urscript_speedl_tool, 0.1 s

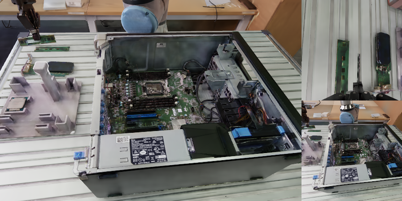R -407 430 634, 16 89 -42, 10 -44 -89, 2. Camera 493, 5 78 63, 100 -7 0

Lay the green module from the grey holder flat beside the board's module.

speedl(in_tool([0.092, -0.156, -0.029, -0.32, -0.23, -0.03]), a=5)
rq_move(255)
